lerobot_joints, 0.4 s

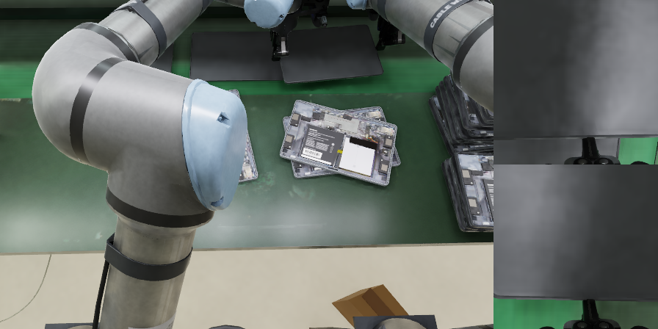R joints -85 -129 -77 -64 90 -91, 727 -376 56, 0 -1 -100, 100 10 0, 0. L joints -111 -139 -58 -72 91 63, 697 -99 53, 0 1 -100, -99 -10 0, 0. Camera 80 -4 747, 41 -2 -91, -2 -100 1
{"right_j1.pos": -85.0, "right_j2.pos": -128.8, "right_j3.pos": -76.9, "right_j4.pos": -64.5, "right_j5.pos": 89.7, "right_j6.pos": -91.1, "right_grip.pos": 0, "left_j1.pos": -110.7, "left_j2.pos": -139.4, "left_j3.pos": -58.3, "left_j4.pos": -72.5, "left_j5.pos": 90.5, "left_j6.pos": 63.1, "left_grip.pos": 0}

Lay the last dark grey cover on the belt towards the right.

{"right_j1.pos": -87.4, "right_j2.pos": -130.1, "right_j3.pos": -74.6, "right_j4.pos": -65.5, "right_j5.pos": 89.7, "right_j6.pos": -91.2, "right_grip.pos": 0, "left_j1.pos": -112.4, "left_j2.pos": -144.6, "left_j3.pos": -48.5, "left_j4.pos": -76.7, "left_j5.pos": 90.1, "left_j6.pos": 63.6, "left_grip.pos": 0}
